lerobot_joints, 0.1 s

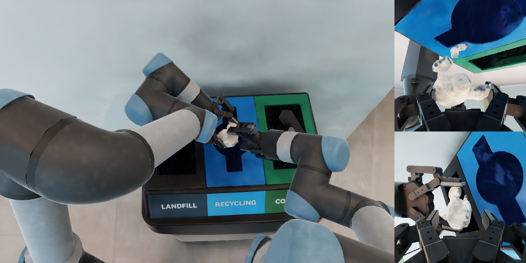R joints -204 -98 154 -159 -39 14, 395 -66 136, 43 66 -62, -32 -53 -79, 66. L joints -208 -67 115 -130 -145 -80, 418 -44 119, -45 -69 -57, 84 -54 0, 68. Camera -1 40 1007, 44 1 -90, -2 -100 -2
{"right_j1.pos": -203.5, "right_j2.pos": -97.6, "right_j3.pos": 154.2, "right_j4.pos": -158.6, "right_j5.pos": -39.1, "right_j6.pos": 13.8, "right_grip.pos": 77, "left_j1.pos": -207.7, "left_j2.pos": -67.2, "left_j3.pos": 115.3, "left_j4.pos": -130.2, "left_j5.pos": -144.6, "left_j6.pos": -80.5, "left_grip.pos": 80}

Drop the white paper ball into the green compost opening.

{"right_j1.pos": -201.1, "right_j2.pos": -92.3, "right_j3.pos": 154.1, "right_j4.pos": -166.6, "right_j5.pos": -39.6, "right_j6.pos": 17.5, "right_grip.pos": 77, "left_j1.pos": -207.7, "left_j2.pos": -67.2, "left_j3.pos": 115.3, "left_j4.pos": -130.2, "left_j5.pos": -144.6, "left_j6.pos": -80.5, "left_grip.pos": 33}
